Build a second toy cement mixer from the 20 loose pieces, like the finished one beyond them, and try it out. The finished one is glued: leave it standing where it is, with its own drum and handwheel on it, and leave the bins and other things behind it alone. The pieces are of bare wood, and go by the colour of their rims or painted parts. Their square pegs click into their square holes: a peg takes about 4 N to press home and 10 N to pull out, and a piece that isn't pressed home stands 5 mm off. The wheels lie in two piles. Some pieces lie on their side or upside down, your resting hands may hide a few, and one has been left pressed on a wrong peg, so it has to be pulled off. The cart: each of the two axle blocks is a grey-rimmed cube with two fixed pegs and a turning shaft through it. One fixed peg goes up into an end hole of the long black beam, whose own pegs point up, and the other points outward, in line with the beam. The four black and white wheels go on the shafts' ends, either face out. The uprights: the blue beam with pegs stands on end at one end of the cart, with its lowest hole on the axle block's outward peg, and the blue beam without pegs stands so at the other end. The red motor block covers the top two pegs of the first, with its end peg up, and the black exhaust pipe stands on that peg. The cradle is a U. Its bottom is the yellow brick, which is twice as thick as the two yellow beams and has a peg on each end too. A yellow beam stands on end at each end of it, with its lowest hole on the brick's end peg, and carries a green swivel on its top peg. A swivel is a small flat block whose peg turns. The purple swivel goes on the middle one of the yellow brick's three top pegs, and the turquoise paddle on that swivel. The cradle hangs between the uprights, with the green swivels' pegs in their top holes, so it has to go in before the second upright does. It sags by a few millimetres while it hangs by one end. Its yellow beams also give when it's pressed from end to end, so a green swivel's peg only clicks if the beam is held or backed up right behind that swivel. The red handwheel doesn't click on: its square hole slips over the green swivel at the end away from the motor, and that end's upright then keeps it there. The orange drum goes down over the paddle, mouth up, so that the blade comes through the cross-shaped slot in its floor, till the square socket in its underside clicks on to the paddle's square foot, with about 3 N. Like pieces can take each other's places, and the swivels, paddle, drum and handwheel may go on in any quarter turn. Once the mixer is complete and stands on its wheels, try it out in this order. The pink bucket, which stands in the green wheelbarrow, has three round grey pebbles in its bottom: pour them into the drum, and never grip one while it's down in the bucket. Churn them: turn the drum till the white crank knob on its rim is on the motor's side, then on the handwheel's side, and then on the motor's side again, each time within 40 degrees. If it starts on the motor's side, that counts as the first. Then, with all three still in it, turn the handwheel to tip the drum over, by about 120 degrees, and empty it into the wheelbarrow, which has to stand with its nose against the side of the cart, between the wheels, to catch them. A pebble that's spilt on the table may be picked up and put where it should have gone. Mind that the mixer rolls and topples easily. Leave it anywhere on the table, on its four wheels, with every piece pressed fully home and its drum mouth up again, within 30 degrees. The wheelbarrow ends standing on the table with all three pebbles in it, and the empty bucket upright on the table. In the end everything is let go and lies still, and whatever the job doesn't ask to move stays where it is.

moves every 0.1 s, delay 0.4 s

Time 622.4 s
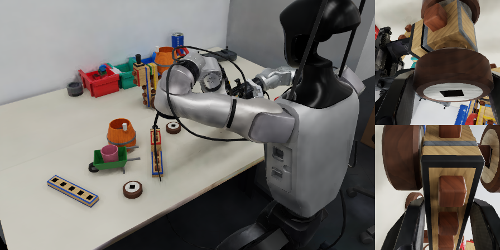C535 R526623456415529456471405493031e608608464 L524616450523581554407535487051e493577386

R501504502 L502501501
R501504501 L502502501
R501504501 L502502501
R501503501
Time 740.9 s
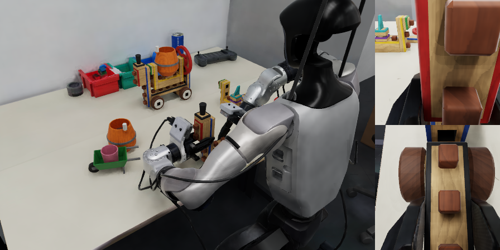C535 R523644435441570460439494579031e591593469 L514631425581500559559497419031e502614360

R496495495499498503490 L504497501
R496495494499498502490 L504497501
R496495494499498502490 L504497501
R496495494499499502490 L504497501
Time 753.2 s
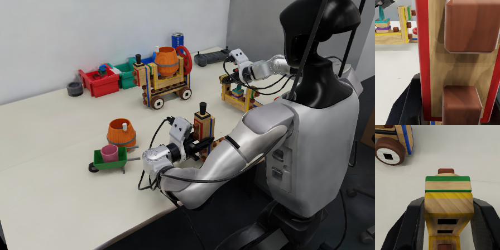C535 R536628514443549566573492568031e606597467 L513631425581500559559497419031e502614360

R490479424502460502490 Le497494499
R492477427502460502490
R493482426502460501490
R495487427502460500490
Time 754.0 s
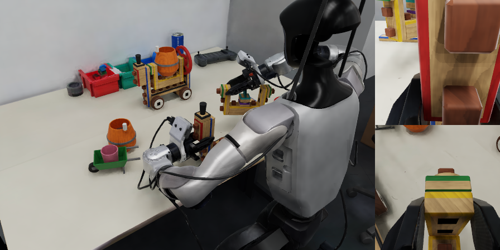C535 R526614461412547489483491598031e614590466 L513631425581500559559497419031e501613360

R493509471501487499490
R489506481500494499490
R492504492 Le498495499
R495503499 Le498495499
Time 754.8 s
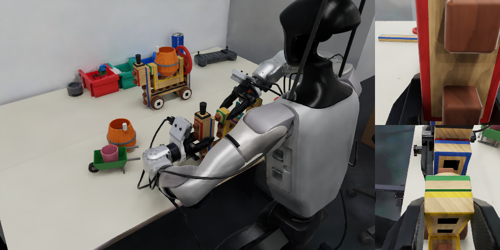C535 R521616432426546451441489580031e601595469 L513631425581500559559497419031e501612360

hold
R497501499497500497490
R495501498495499495490
R494501498494499495490
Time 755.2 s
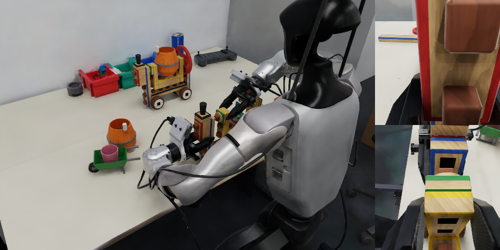C535 R521617433426547452441489580031e601595469 L513631425581500559559497419031e500612361

R495502498495499495490
R496501496497499497490
R496501496
R496501496
R496500495
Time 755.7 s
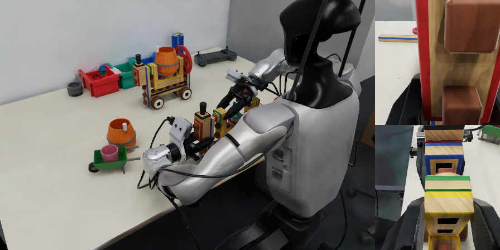C535 R519617433428548450441495581031e598595469 L513631425581500559559497419031e500612360

R497500496
R498500497 L502499500
R499500497 L502499501
R499500497 L502499501
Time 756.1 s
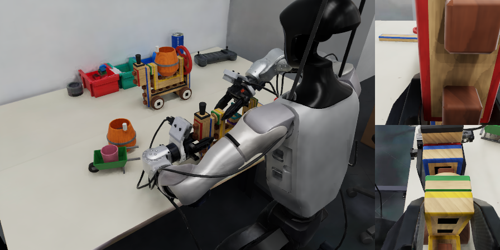C535 R518617432429548449441497580031e596595469 L513631425581500559559497419031e500612360

R499500497 L502499501
R499500497 L502499501
R499500497 L502499501
R499500497 L502499501
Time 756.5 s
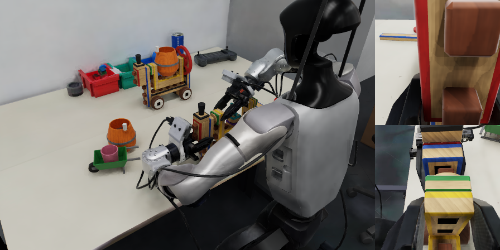C535 R517617432429549449441497581031e595595469 L513631425580501559559496420031e500611360

R500499497 L502499501
R501499498 L502499501
R502499498 L502499501
R503499498 L502499501
R504499498 L502499501
R504498499 L502499500
R504498500
R504498500
R503498499
R502497499
R501497499
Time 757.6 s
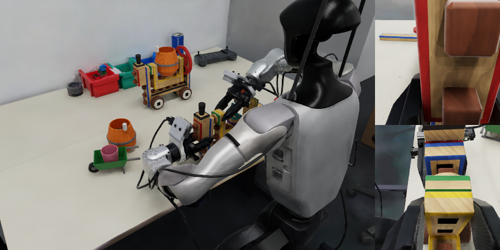C535 R518617432429549450441497581031e596595469 L513631425581501559559497420031e500611360

R501497499
R500498499
R500498499
R500498499
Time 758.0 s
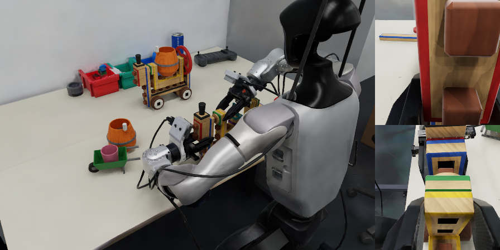C535 R519617432429549449441497581031e597594469 L513631425580501559559497420031e500611360

R500498499
R500498499
R500498499
R500498499
R500498499
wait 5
R499500499499499499490
R497500498499499498490
R497500499
R498501500
R499502500
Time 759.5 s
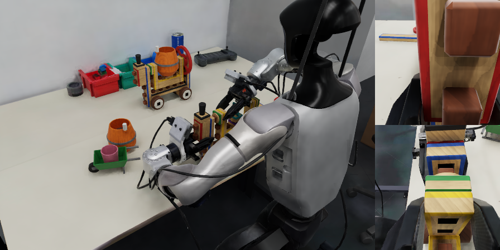C535 R519617432429548449440497580031e597594469 L513631425581501559559497419031e500612360

hold
hold
hold
hold
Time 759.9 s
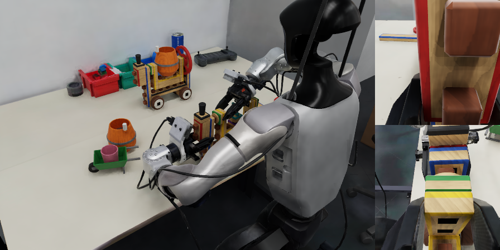C535 R519617431430548447439499579031e596594469 L513631425581501559559497420031e500612360

R500502501
R501502503
R501502503
R500502504
R500502504
R500502503
R501501502
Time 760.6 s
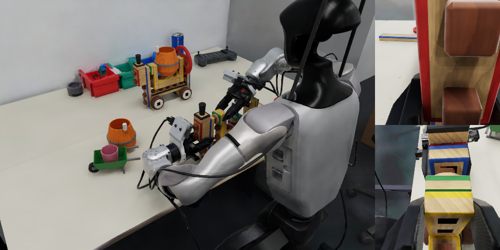C535 R519617431431549447439499579031e596594469 L513631425581501559559497419031e500612360

hold
R501500502
R500499503
R499500504
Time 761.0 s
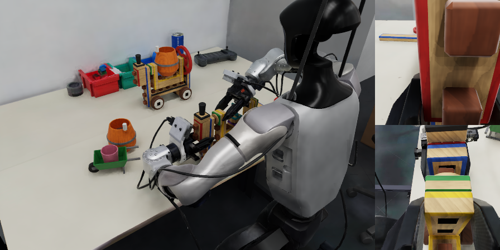C535 R518617432431549447439499579031e596595469 L513631425581501559559497419031e500612360

R499500504
R500500503
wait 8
R500500499
R499499498
R499498497
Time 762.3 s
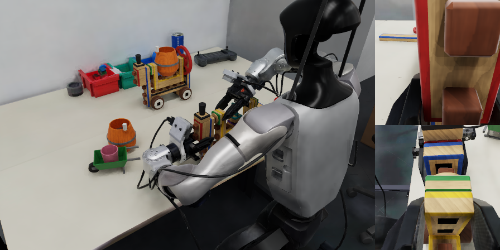C535 R518617432430549448440499580031e596594469 L513631425581500559559497419031e500612360

R499498497
R499498497
R498498499
R498499500
R498500500
hold
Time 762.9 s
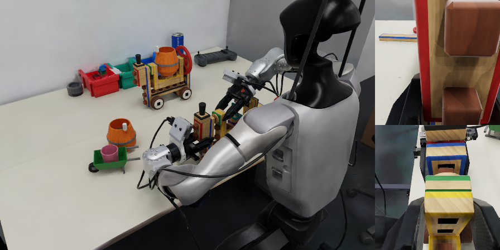C535 R519617432431549448439499579031e596594469 L513631425581500559559497419031e500612360

R499501499
hold
R500500498
R499500499
R499499499
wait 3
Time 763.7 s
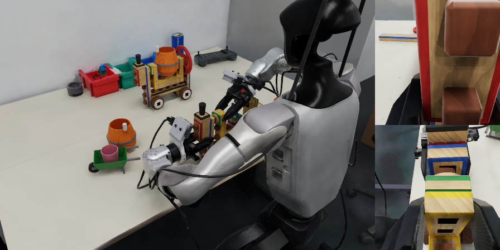C535 R518617431431549447439499579031e596594469 L513631425581500559559497419031e500612360

hold
R497499500
R496498500
R496498500
R496497499
R497497498
R497498498
R498499497
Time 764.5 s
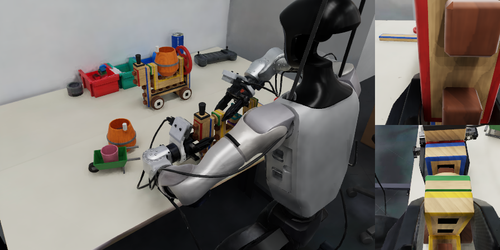C535 R518618432431550448440499580031e595594469 L513631425581500559559497420031e500612360

R499499496
R499498496
R499497497
R499497497
R498496498
R498497497
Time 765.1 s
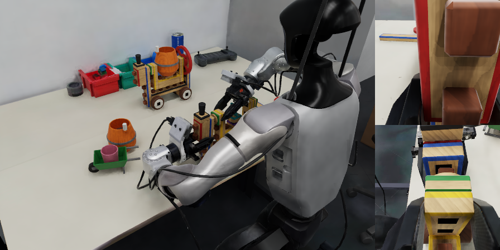C535 R518618432431550448440499580031e595594469 L513631425580500559559496420031e500612360

R498497497
R498497497
R498497498
R498497498
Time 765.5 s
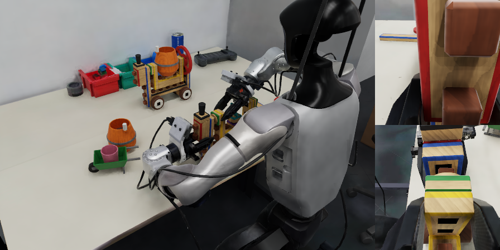C535 R518618432431551448440500580031e595594469 L513631425580500559559496420031e500612360

R498497498
R498497497
R498497497
R498497497
R498497497
R497497496
R496497495
R495500496
R496500496
R497499497
R498498497
R498497496
R498497496
R498497496
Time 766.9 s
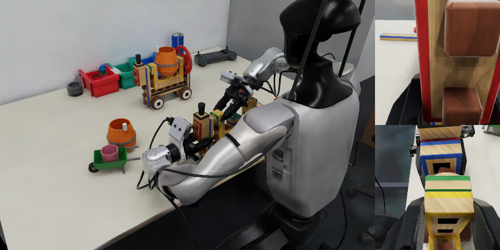C535 R517618432431551449440500580031e594594469 L513631425580500560560496420031e500611360

R498497496
R498497496
R498496496
R498496496
R497497496
R497496495
R497496495
R498496495
R498495495
R498495496
R498495496
R498495496
R498495496
R497495496
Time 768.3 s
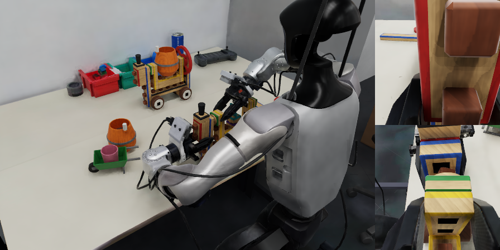C535 R517618432431551449441500580031e594594469 L513631425580500560560496420031e500611360

R497496496
R497496496
R497496496
R497496495
R498496494
R498496495
R498496494
R499495494
R500495495
R500494495
R500494494499498502490
R498494493499498502490
R496493493499498502490
R495493493499499503490
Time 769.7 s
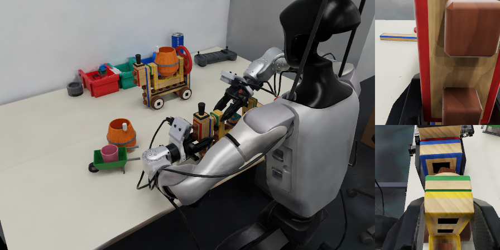C535 R517618432431551450441499581031e594594469 L513631425580500560560496420031e500611360

R495493493498498503490
R495493493498498503490
R495493494498498503490
R496493495498498504490
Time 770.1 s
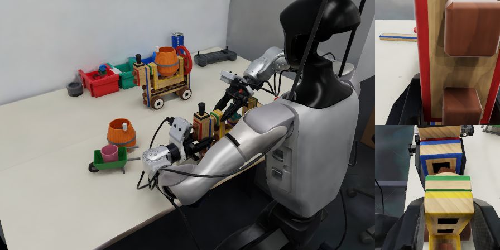C535 R517618432431552450441499581031e594594469 L513631425580501560559496420031e500611360

R497493496498498504490
R497493496498498504490
R497493497499499504490
R496494496499499504490
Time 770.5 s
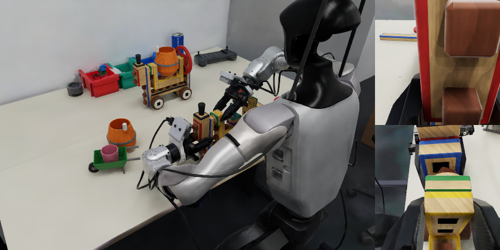C535 R517618432431553450441500581031e594594469 L513631425580501560560496420031e500611360

R496494496499499504490
R496494495499499504490
R497495495499499503490
R497495495499499503490
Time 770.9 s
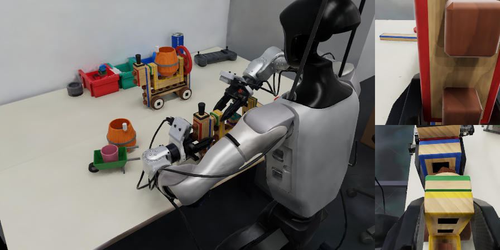C535 R517618432431552450441500581031e594594469 L513631425580501560560496420031e500611360

R498495495499499503490
R498495494499498504490
R499495494498498503490
R499494494498498503490
R499494494499499503490
R498494494499499503490
R498493493498498503490
R498493493498498503490
R498493493498498503490
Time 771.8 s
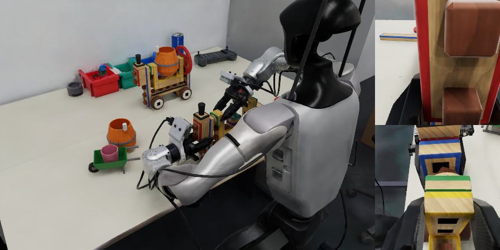C535 R517618432431552450441500581031e594594469 L513631425580501560560496420031e500611360

R497492494498498503490
R497492494498498503490
R497492494498498503490
R496492495498498503490
R496492495498498503490
R495492495499498503490
R495492495499499504490
R495492495499499504490
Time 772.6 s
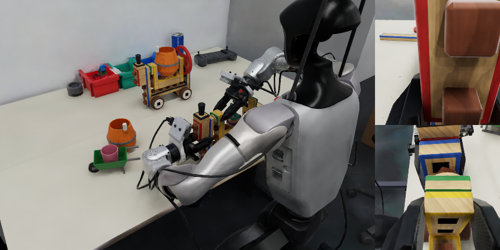C535 R517618432431552450441500581031e594594469 L513631425580501560560496420031e500611360

R496493495498498504490
R496493495498498504490
R496493495498498504490
R495494495499499504490
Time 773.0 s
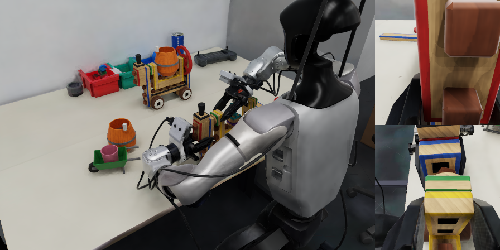C535 R517618432432553450441500581031e594594469 L513631425580501560560496420031e500611360

R495494495499499504490
R496494494499499504490
R497494494499499504490
R497494494499498504490
R498494494498498504490
R498494494498498504490
R499494494498499504490
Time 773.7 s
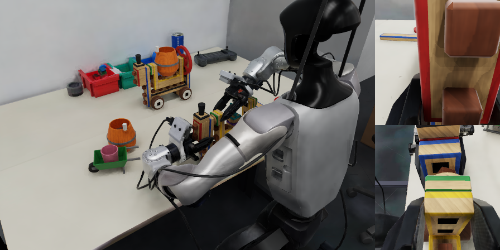C535 R517618432432553450441500581031e594594469 L513631425580501560560496420031e500611360

R499494494499499503490
R499493493499498503490
R498493493499498502490
R498492493499498503490
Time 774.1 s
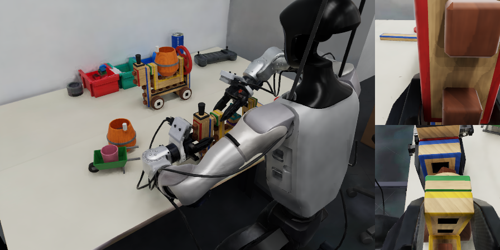C535 R517618432431552450441500581031e594594469 L513631425580501560560496420031e500611360

R496492492498498503490
R496492492498498503490
R496492492498498503490
R496492493498498503490
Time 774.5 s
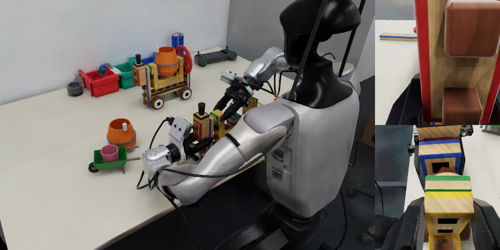C535 R517618432431552450441499581031e594594469 L513631425580501560560496420031e500611360

R497492494498498503490
R497492494498497504490
R497492495498497504490
R496492496498498504490
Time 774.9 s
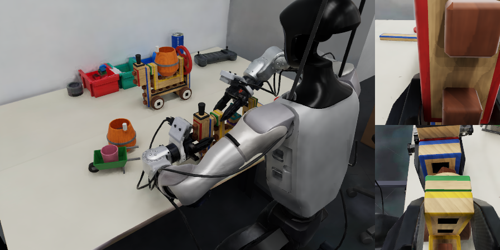C535 R517618432431553451441499581031e594594469 L513631425580501560560496420031e500611360

R495493495498498504490
R495493495498499504490
R495494495499499504490
R496494495499499504490
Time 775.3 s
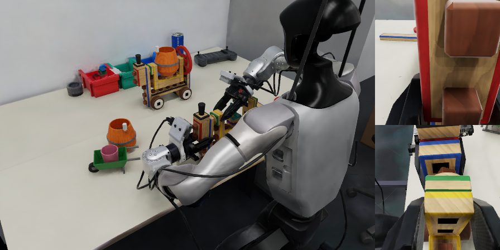C535 R517618432431553450441500581031e594594469 L513631425580501560560496420031e500611360

R496495495499498504490
R496495494499498504490
R497495494499498504490
R498495494498499503490
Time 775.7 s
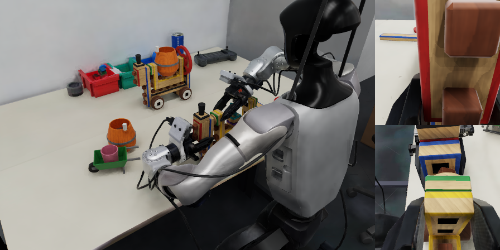C535 R517618432431552450441500581031e594594469 L513631425580501560560496420031e500611360

R498495494498499503490
R499495494498499503490
R499495494498498503490
R499494494498498503490
R499494493499498503490
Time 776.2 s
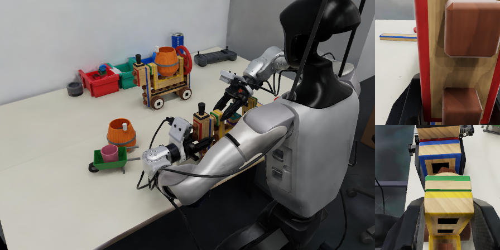C535 R517618432431552450441500581031e594594469 L513631425580501560560496420031e500611360

R498494494499499503490
R498493493499498503490
R498493493498498503490
R498493493498498503490
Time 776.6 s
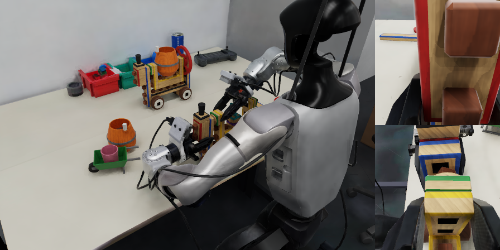C535 R517618432431552450441499581031e594594469 L513631425580501560560496420031e500611360

R496492493498498503490
R495492492498498503490
R495492492498498503490
R495492493498498503490
R496492493498498503490
R497492494498498504490
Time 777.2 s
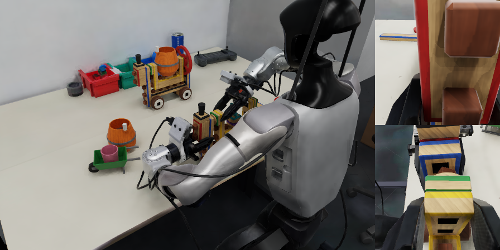C535 R517618432431552450441499581031e594594469 L513631425580501560560496420031e500611360

R497492495498498504490
R497492495498498504490
R496493496499498504490
R496493496499498504490
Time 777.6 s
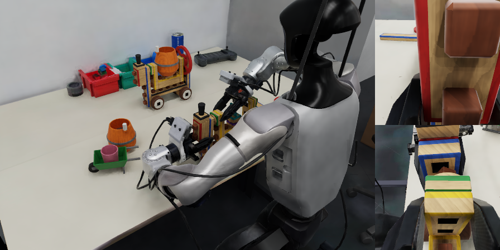C535 R517618432431553450441500581031e593594469 L513631425580501560560496420031e500611360

R496494495498498504490
R496494495498499504490
R496495494499499504490
R497495494499498504490
R498495494499498504490
R499495494498498504490
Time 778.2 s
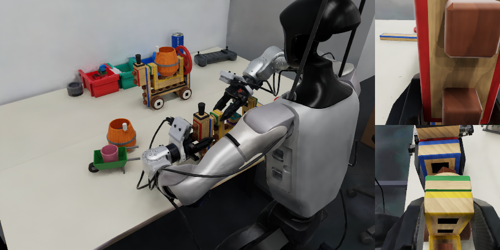C535 R517618432431553450441500581031e594594469 L513631425580501560560496420031e500611360

R499494494498498503490
R499494493499498503490
R499494493499498503490
R499493493499498503490
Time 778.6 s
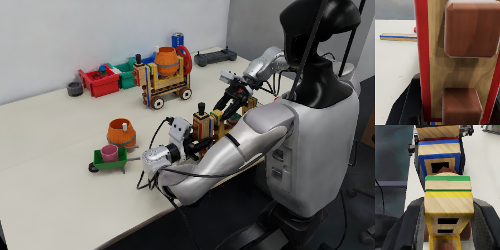C535 R517618432431552450441500581031e594594469 L513631425580501560560496420031e500611360

R498493493499498503490
R498493493498498502490
R497492493498498502490
R496492492498498503490
